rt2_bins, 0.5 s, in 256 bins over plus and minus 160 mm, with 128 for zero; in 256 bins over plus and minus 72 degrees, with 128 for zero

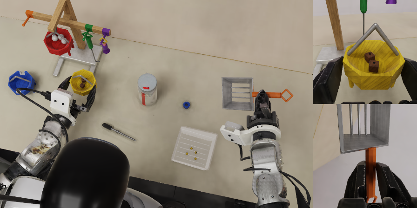R 334 -274 221, 96 10 -27, 18 50 85, 12. L 314 167 89, 98 -12 -14, -12 -99 -2, 64. Camera -22 -115 992, 34 8 -94, 24 -97 0

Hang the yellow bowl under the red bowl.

0 128 128 128 128 128 128 255 144 166 147 128 128 136 184
